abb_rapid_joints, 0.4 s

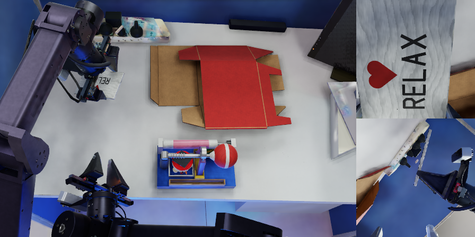R joints 80 123 77 6 72 -90, 247 127 134, 98 7 -21, 12 62 78, 40. L joints -17 137 141 -87 12 -90, 452 134 130, 3 -26 -97, 96 -27 10, 75. Camera 6 4 868, 43 -5 -90, -1 -100 5
T_ROB_R: MoveAbsJ [79.9,122.9,76.5,6.4,71.6,-89.6], vmax, fine, tool0;
T_ROB_R: g_MoveTo 39.5;
T_ROB_L: MoveAbsJ [-16.9,137.1,140.5,-87.1,12.2,-90.1], vmax, fine, tool0;
T_ROB_L: g_MoveTo 75.4;

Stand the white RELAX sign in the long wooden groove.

T_ROB_R: MoveAbsJ [79.9,123.8,76.9,9.3,73.8,-93.3], vmax, fine, tool0;
T_ROB_R: g_MoveTo 38.8;
T_ROB_L: MoveAbsJ [-19.9,124.1,123.0,-82.9,21.0,-98.2], vmax, fine, tool0;
T_ROB_L: g_MoveTo 62.2;
